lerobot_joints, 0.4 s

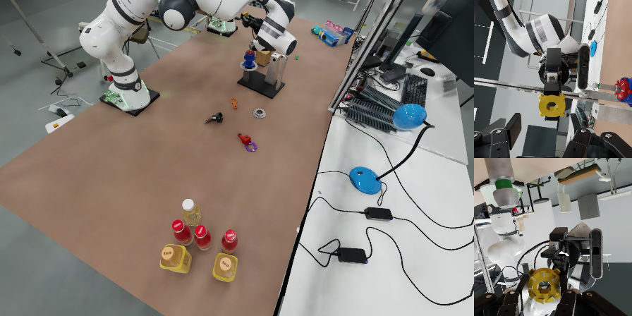R joints 19 51 19 -69 63 72 70, 372 21 337, -87 49 1, -48 -86 18, 40. L joints -102 -1 22 -144 110 106 -64, 323 44 344, 97 -25 -4, -8 -16 -98, 62. Camera 834 -1081 767, -20 53 -83, 89 44 6
{"right_j1.pos": 19.4, "right_j2.pos": 51.3, "right_j3.pos": 18.7, "right_j4.pos": -69.0, "right_j5.pos": 62.6, "right_j6.pos": 71.9, "right_j7.pos": 69.8, "right_grip.pos": 44, "left_j1.pos": -102.2, "left_j2.pos": -1.4, "left_j3.pos": 22.2, "left_j4.pos": -144.1, "left_j5.pos": 110.0, "left_j6.pos": 106.4, "left_j7.pos": -64.2, "left_grip.pos": 68}

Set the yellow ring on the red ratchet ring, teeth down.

{"right_j1.pos": 19.4, "right_j2.pos": 51.3, "right_j3.pos": 18.7, "right_j4.pos": -69.0, "right_j5.pos": 62.6, "right_j6.pos": 71.9, "right_j7.pos": 69.8, "right_grip.pos": 1, "left_j1.pos": -100.7, "left_j2.pos": 3.0, "left_j3.pos": 24.6, "left_j4.pos": -140.0, "left_j5.pos": 112.5, "left_j6.pos": 109.9, "left_j7.pos": -65.2, "left_grip.pos": 67}
